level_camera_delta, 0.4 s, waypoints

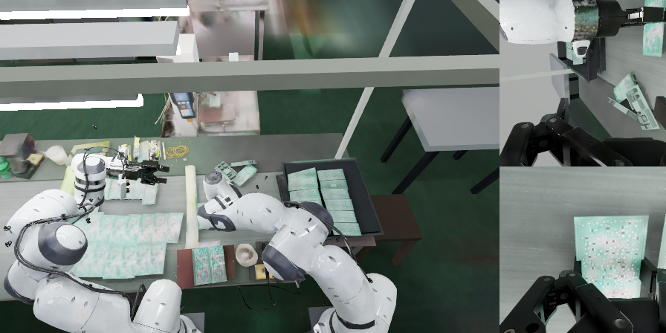R -130 1224 558, 0 100 0, -99 0 -12, 60. L -336 994 636, 94 34 4, -34 94 -1, 88. Camera 1250, 0 82 57, 100 0 0

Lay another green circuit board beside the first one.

R493511500500500500513 L500500500500500500499
